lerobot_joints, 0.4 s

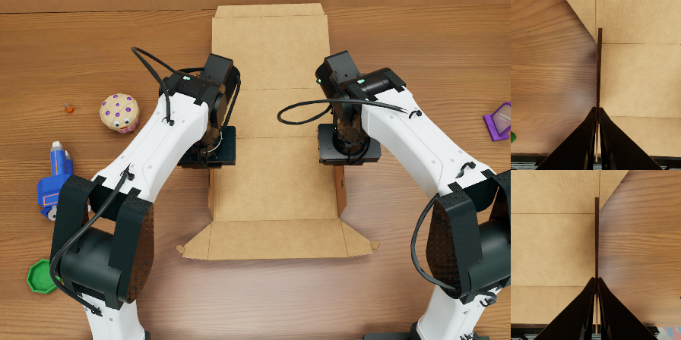R joints 21 112 86 -65 1 20, 341 -130 94, 0 -2 -100, -1 -100 2, 2. L joints -21 113 88 -65 0 -21, 343 114 91, 0 0 -100, -1 -100 0, 2. Camera 23 42 902, 35 -1 -94, -3 -100 0
{"right_j1.pos": 20.7, "right_j2.pos": 111.7, "right_j3.pos": 85.9, "right_j4.pos": -65.0, "right_j5.pos": 0.7, "right_j6.pos": 20.3, "right_grip.pos": 3, "left_j1.pos": -21.2, "left_j2.pos": 113.5, "left_j3.pos": 87.7, "left_j4.pos": -65.1, "left_j5.pos": -0.2, "left_j6.pos": -20.9, "left_grip.pos": 3}

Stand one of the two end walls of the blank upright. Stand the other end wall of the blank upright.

{"right_j1.pos": 21.6, "right_j2.pos": 114.2, "right_j3.pos": 88.2, "right_j4.pos": -65.0, "right_j5.pos": 0.2, "right_j6.pos": 20.5, "right_grip.pos": 0, "left_j1.pos": -20.4, "left_j2.pos": 114.1, "left_j3.pos": 88.6, "left_j4.pos": -65.3, "left_j5.pos": -0.2, "left_j6.pos": -21.3, "left_grip.pos": 0}
